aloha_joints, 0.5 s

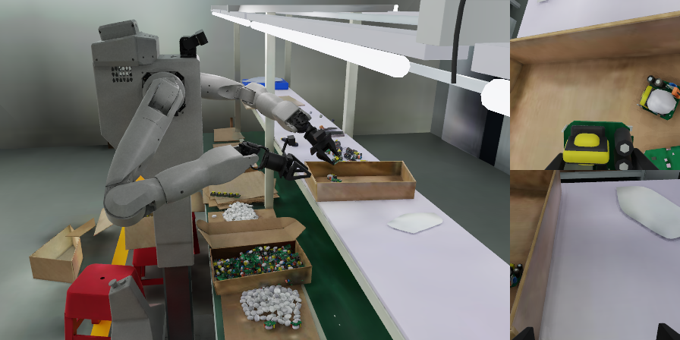R joints 32 -47 -21 136 -61 -30 -30, 477 -403 582, 94 -9 -32, -10 -100 1, 62. L joints 76 21 -90 -92 40 33 4, 638 -227 558, 50 -67 -54, -82 -16 -56, 33. Camera 99 -1805 1115, 13 93 -34, 99 -14 0
[1.332, 0.369, -1.576, -1.609, 0.698, 0.574, 0.066, 0.37, 0.559, -0.823, -0.373, 2.375, -1.073, -0.519, -0.529, 0.69]

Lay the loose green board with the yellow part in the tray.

[1.354, 0.259, -1.617, -1.384, 0.685, 0.520, 0.202, 0.29, 0.559, -0.823, -0.373, 2.375, -1.073, -0.519, -0.529, 0.70]
